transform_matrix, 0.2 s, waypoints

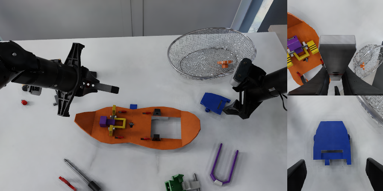R 452 -280 62, 27 41 -87, 85 -52 2, 83. L 437 111 168, 35 -50 -79, 83 -23 51, 18. Camera 83 -6 643, 56 -2 -83, -3 -100 0
right matrix: 0.447 0.851 0.275 0.452 0.744 -0.524 0.414 -0.280 0.496 0.020 -0.868 0.062; gripper: 0.083
left matrix: 0.436 0.830 0.348 0.437 0.835 -0.230 -0.499 0.111 -0.334 0.509 -0.793 0.168; gripper: 0.018

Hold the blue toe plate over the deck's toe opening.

right matrix: 0.450 0.853 0.264 0.449 0.737 -0.522 0.430 -0.274 0.505 0.001 -0.863 0.062; gripper: 0.084
left matrix: 0.212 0.964 0.163 0.420 0.763 -0.059 -0.643 0.086 -0.610 0.261 -0.748 0.143; gripper: 0.000
